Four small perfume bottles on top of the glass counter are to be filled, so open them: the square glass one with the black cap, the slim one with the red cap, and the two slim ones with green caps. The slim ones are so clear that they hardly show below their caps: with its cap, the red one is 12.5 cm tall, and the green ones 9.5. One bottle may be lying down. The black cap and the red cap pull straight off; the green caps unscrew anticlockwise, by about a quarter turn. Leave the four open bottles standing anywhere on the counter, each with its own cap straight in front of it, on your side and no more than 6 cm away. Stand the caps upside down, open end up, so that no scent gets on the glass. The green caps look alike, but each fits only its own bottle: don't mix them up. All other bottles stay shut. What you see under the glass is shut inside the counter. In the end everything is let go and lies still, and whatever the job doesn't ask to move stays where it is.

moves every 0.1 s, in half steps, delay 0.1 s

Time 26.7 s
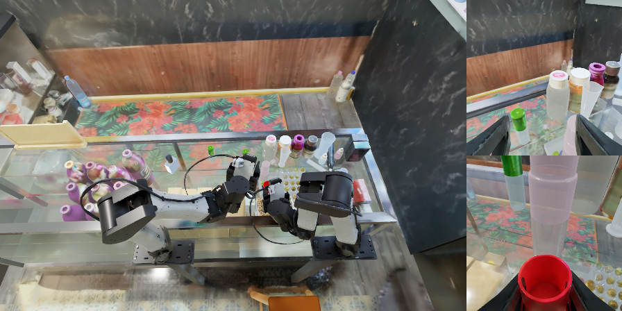C557 R527722362473532591596499529034 L509684357535518592593503464054

R485498501
R485498501
R485498501
R487498501
R489498502
R492498500
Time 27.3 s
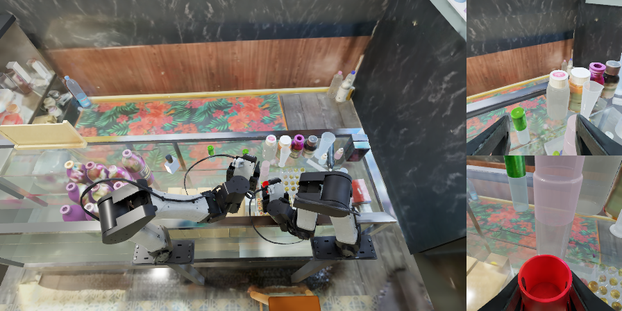C557 R526722362471532590595500530034 L509684357535518592593503464054

R494498499
hold
hold
hold
R500498500502502500524 L497494505
R500498500502500500524 L492490510502502498500
